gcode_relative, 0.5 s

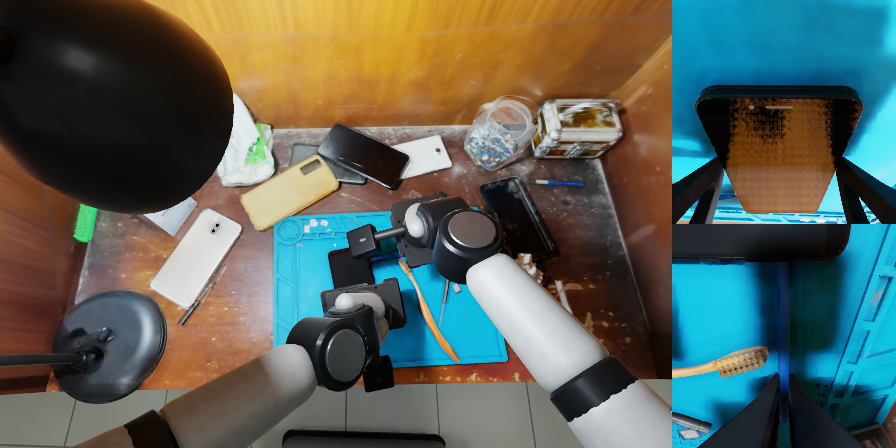R 569 -48 21, -1 0 -100, 97 22 -1, 5. L 481 42 21, 32 6 -94, -20 98 0, 69. Camera 373 69 635, 37 2 -93, 2 -100 -1

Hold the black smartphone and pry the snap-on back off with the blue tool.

T1 G91 G1 X-2.6 Y3.4 Z-3.3 A0.0 B0.0 C0.0 S0.8
T2 G91 G1 X0.0 Y0.0 Z0.0 A0.0 B0.0 C0.0 S49.6
